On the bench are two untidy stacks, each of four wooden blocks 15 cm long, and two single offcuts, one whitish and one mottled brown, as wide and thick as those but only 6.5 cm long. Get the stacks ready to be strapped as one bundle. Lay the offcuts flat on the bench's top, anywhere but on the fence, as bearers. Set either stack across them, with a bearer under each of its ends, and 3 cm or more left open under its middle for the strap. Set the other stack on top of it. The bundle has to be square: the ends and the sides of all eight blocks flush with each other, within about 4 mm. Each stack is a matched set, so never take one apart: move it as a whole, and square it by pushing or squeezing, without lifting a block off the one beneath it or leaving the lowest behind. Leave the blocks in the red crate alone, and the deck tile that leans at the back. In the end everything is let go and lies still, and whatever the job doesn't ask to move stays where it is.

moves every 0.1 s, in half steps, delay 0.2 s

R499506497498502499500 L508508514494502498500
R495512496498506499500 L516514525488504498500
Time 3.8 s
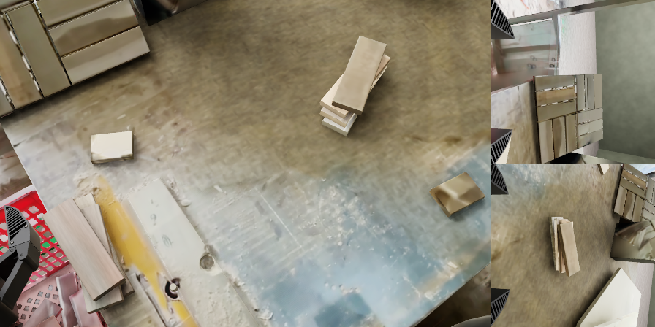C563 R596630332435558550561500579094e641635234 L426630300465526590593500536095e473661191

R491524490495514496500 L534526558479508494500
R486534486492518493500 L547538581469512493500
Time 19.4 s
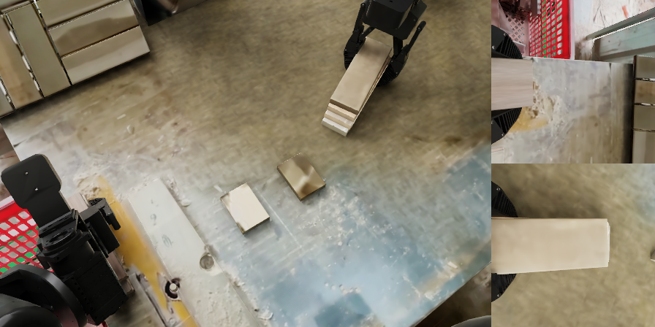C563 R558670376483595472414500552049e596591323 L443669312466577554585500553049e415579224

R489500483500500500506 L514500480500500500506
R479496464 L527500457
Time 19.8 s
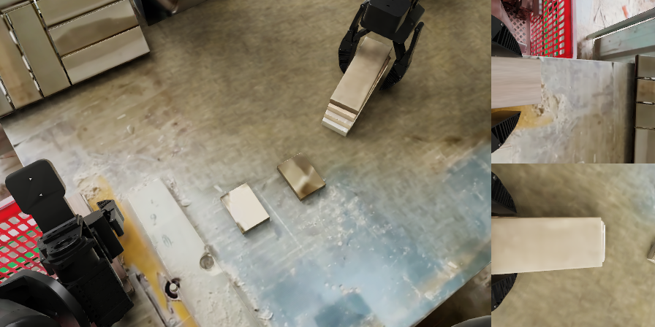C563 R557671373483595473415500553064e601586322 L446668308465576555584500554063e415579223

R481496470 L522504463e493518485
R492500486500500500471 L509502482500500500471e495512490
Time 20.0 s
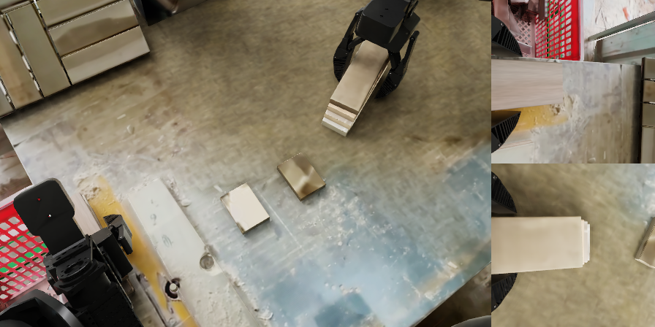C563 R553670367483595472415500552064e605582321 L450668302465576554585500553063e414581221

R497500497500500500471 L505504493501500498471
R500500500500500500478 L500500500501500498478
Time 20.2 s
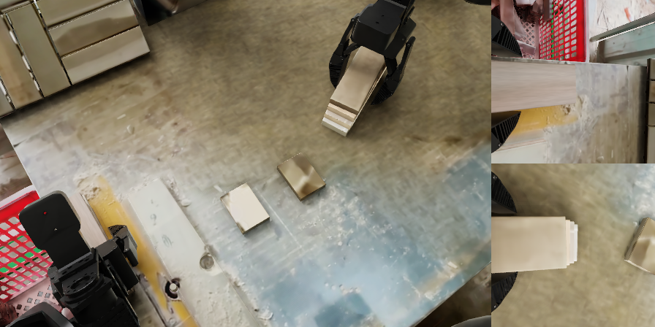C563 R552670366483595472414500552052e606582321 L451669300466577554585500553052e414582220

R500498500500500500489 L500500500500500500488
R500498500500500500488 L500500500500500500488
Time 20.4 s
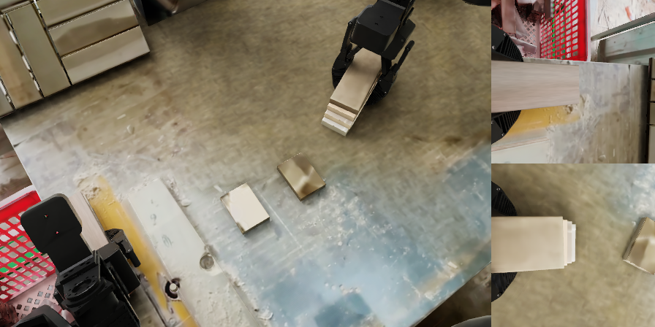C563 R553670366483595472415500552047e606582321 L451668300466576555585500553047e414582220

R500498500500500500488 L500500500500500500488
hold
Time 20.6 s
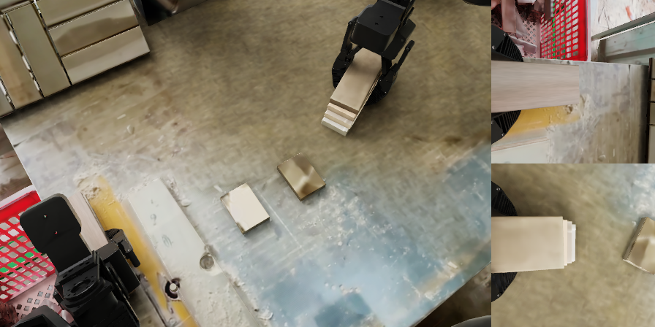C563 R553670366483595472415500552047e606581321 L451668300466577554585500553047e414582220

hold
R500496500 L500484500
R500494500 L500468500
R500486500 L510434508502508501490
R500480500 L522410515502514501490
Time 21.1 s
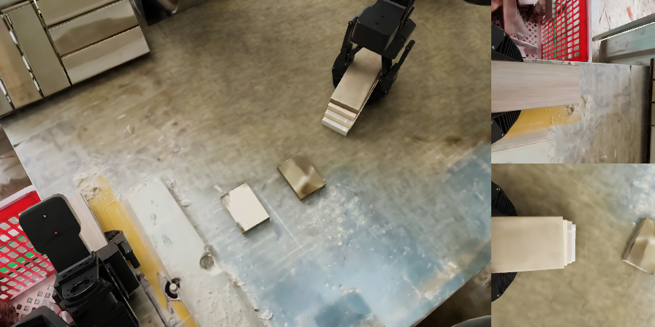C563 R553669366484595472415500552047e606581321 L451665299467577554585500552047e413579218

R497472501 L559430531504538500490
R498466499 L593462543504562500490
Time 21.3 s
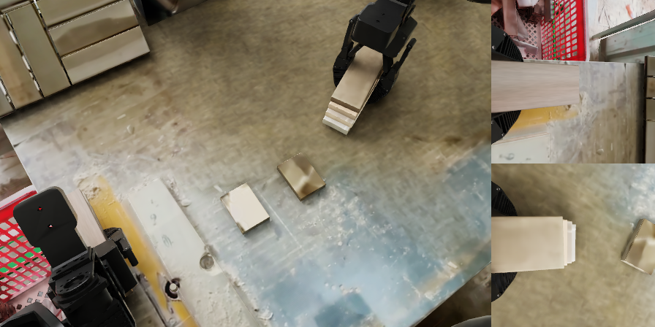C563 R553668366484595472415500552047e607580321 L453659300469578554587501549047e413576217

R498460499 L602486540502568501490
R497458497 L600488546504568501490e513490528
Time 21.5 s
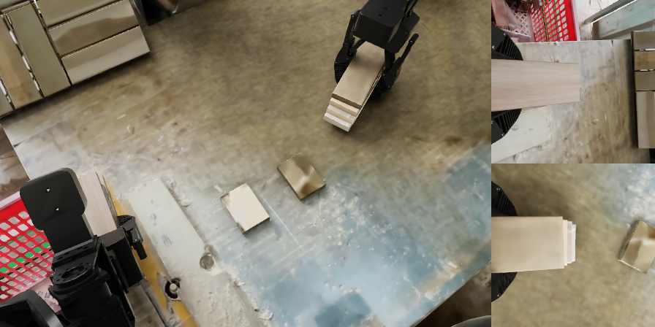C563 R553664366484595472415501552047e608578320 L466656304487578562598499521047e415571218

R497458490499506502490 L599492543503568503490e516496538
R497456484499510502490 L602494542502568501490
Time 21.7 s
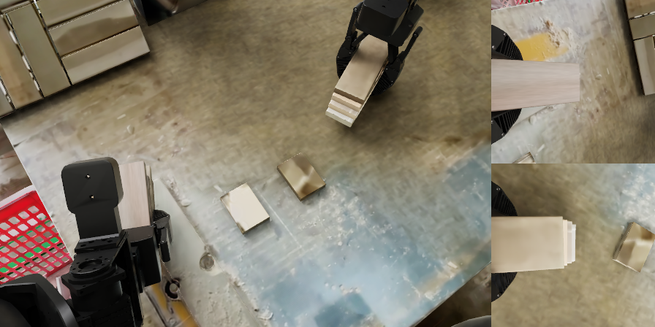C563 R553661366484595472415501552047e609577319 L475655308500577563600499501047e416570220

R501460475500516500490 L604494543502568501490
R500464466502520501490 L601492544504568501490
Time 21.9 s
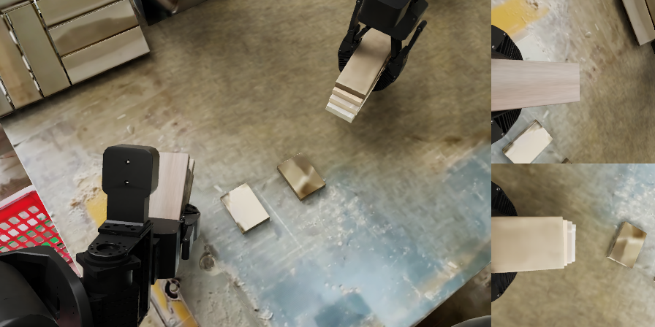C563 R553655364482595473418501557047e614574317 L489656312521577560595498469047e419568227

R499472457501522503490 L601494544504568501490e543500569
R499478451499524502490 L601496544502566501490e548510571
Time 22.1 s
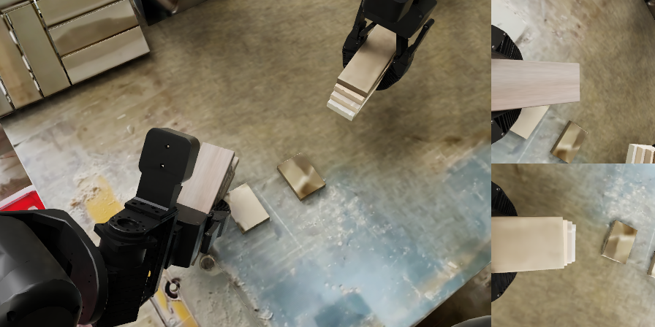C563 R554653362480595475422501563047e618572315 L498656315532577555587499451047e422567232

R502484449500526500490 L593510541503560499490
R499486451502526501490 L584524538502554501490
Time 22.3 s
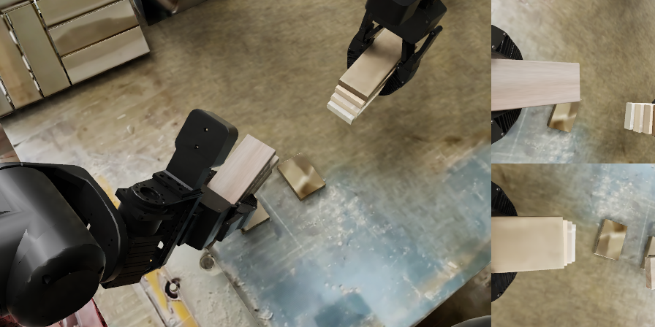C563 R554651356477595477431501572047e626571310 L511656319548577543567499426047e428568241

R499488457501522503490 L547540522500528500490
R499490463499518502490 L515544512502506501490e508544520
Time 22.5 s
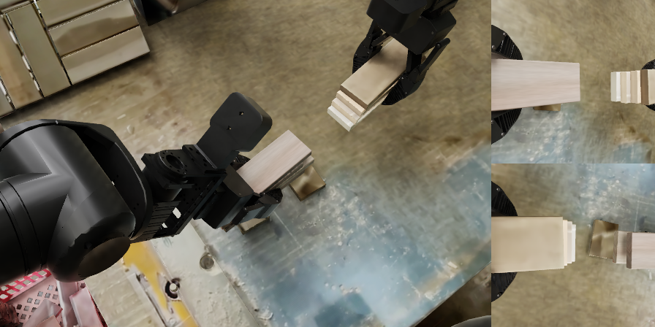C563 R555650352476595479437501577047e630571307 L518658322554577535555499417047e432569246

R500492472500514500490 L499538502e496540505
R498494478502510501490 L504518501
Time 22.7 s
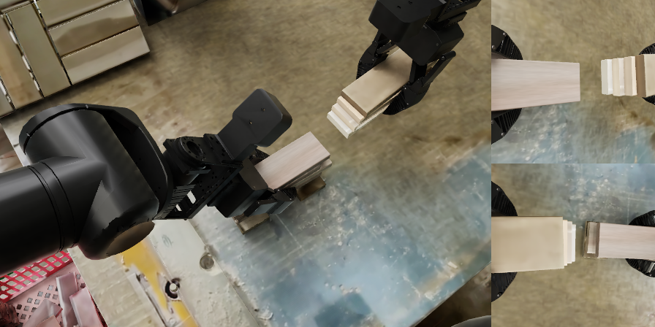C563 R555649348474595481443501582047e635573304 L519664323554577533553500415047e434574249

R497496486502506501490 L502504505501500498525
R497496490500504500490 L501502503501500498525
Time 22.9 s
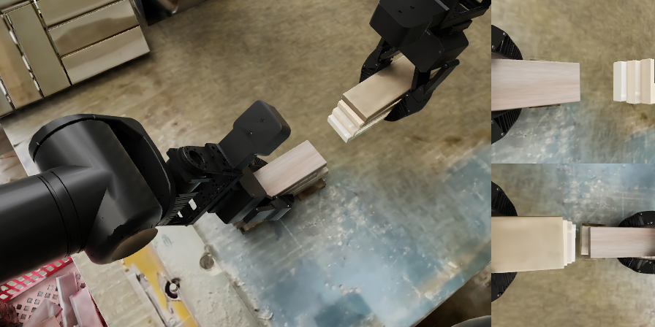C563 R555648346473595482446500584047e636574302 L519665323554577534553500415049e434576249

R500498496 L499500502500500500520
L499500502500500500508
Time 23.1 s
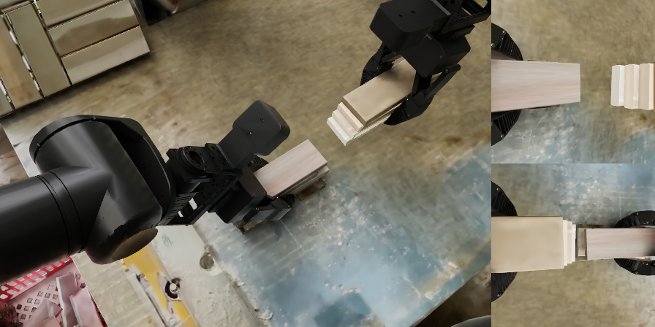C563 R555648345473595483447501585047e637574302 L520666323555577534553500415063e434576249

hold
hold
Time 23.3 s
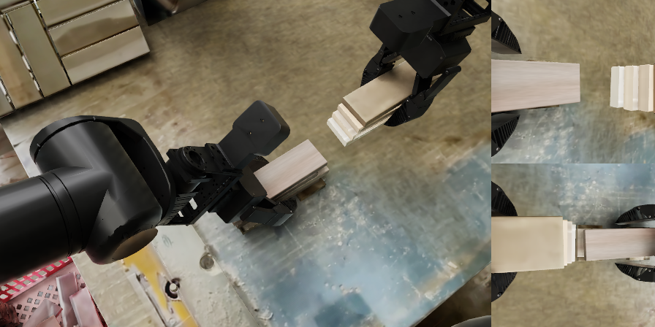C563 R555648345473595483447501585047e637574302 L519666323555577534553500415071e434576249

hold
R486500493 L486494491
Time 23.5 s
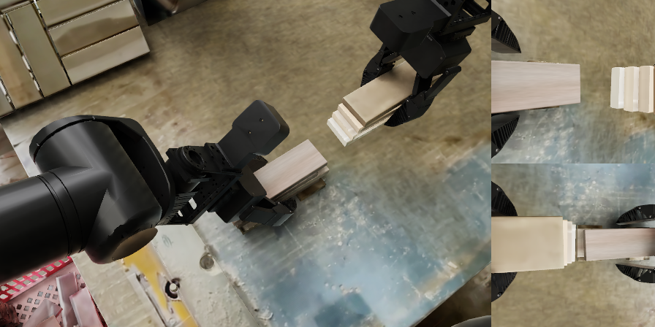C563 R554648344473595483448500585047e637574302 L519665323555577534553500415071e433576249

R473500486 L472486483
R448500468 L437472464
R433500456 L413462446499500502500
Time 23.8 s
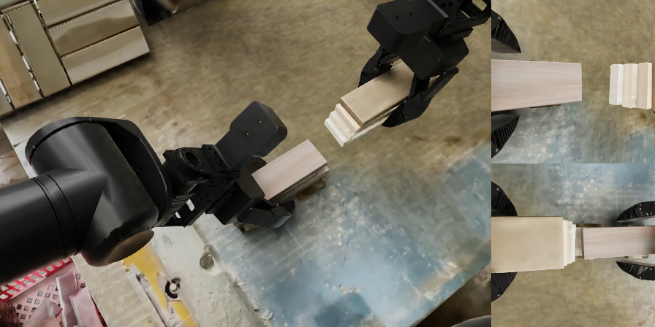C563 R551648343472595483448500586047e635572303 L515663320555576533552499415071e430574245

R425500449 L396470440491500518500
R426502451 L397482438483500530500e476458449
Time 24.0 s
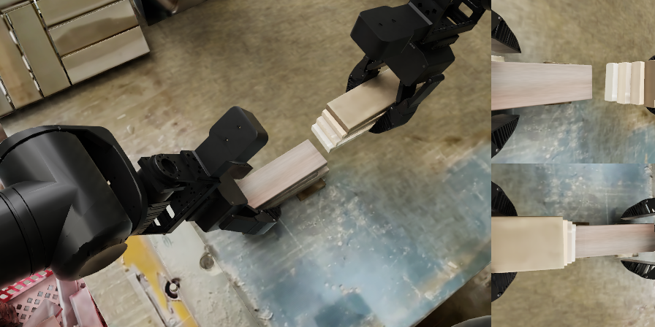C563 R545648339472595483448500586047e632570305 L508661316555577533553499415071e427571240

R426502451 L426486458486500527500e490474471
R425502451 L455490477491500518500
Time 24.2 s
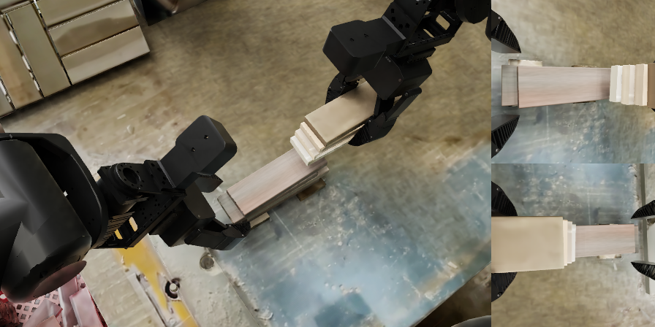C563 R537648334472595483448500586047e627567308 L497660309546585527552499415071e424568234

R425502451 L483496487497502509460
R426504451 L497498497499500502460
